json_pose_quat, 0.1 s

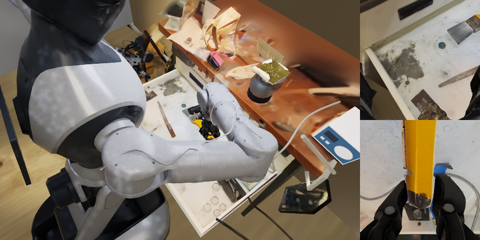R 369 -115 76, -2 -11 -99, 99 -14 0, 32. L 327 294 195, 76 -55 -34, -59 -81 0, 120. Camera -25 -457 933, 32 47 -82, 83 -56 0
{"right": {"position": [0.369, -0.115, 0.076], "rotation": [0.035, 0.753, 0.656, -0.044], "gripper": 0.032}, "left": {"position": [0.327, 0.294, 0.195], "rotation": [0.176, 0.780, -0.253, 0.545], "gripper": 0.120}}

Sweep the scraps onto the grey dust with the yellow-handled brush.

{"right": {"position": [0.368, -0.114, 0.073], "rotation": [0.034, 0.750, 0.659, -0.040], "gripper": 0.000}, "left": {"gripper": 0.121}}
